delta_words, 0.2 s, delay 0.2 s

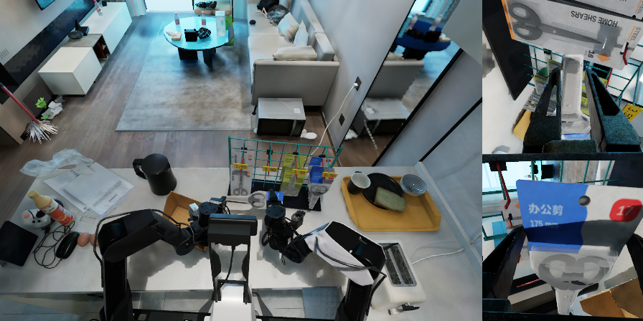R 118 783 419, -2 42 91, 1 91 -42, 84. L -51 786 427, 29 40 87, 0 -91 42, 19. Camera 1051, 1 79 62, 100 -1 0

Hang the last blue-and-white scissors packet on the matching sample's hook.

R right 1 tipaway 0 close 41 L left 2 up 1 near 2 open 30
